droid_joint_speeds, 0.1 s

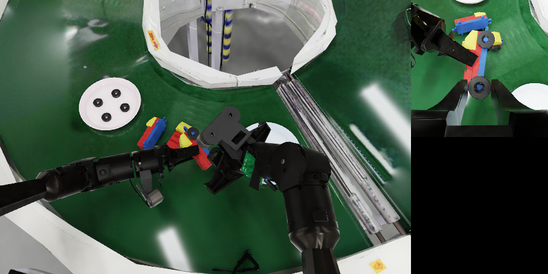R joints 16 102 -89 33 60 -59, 390 -69 191, 28 56 -78, 90 -44 1, 27. L joints -26 110 -53 47 -50 73, 403 -18 130, 52 -84 -15, -8 -22 97, 31. Camera 168 -115 748, 41 13 -90, 27 -96 -1

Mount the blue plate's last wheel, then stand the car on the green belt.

[-0.03, 0.00, 0.04, 0.02, 0.03, -0.04, 1.00, 0.00, 0.00, 0.00, 0.00, 0.00, 0.00, 1.00]
